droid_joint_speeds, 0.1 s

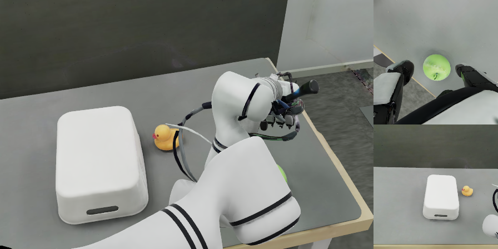R joints 34 -81 -50 131 -25 -103 -15, 334 -143 149, -11 10 -99, 69 -71 -14, 67, tips 25 23 157, 23 116 166, 3 66 88, -17 69 82, -37 70 77. Camera -287 144 861, 69 -15 -71, -21 -98 0

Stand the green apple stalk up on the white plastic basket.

[-0.31, 0.30, 0.86, 0.02, 1.32, -0.16, -0.56, 0.11, 0.004, -0.024, -0.003, 0.005, 0.023, -0.001, 0.000, 0.000, 0.000, 0.000, 0.000, 0.000, 0.000, 0.000, 0.000]
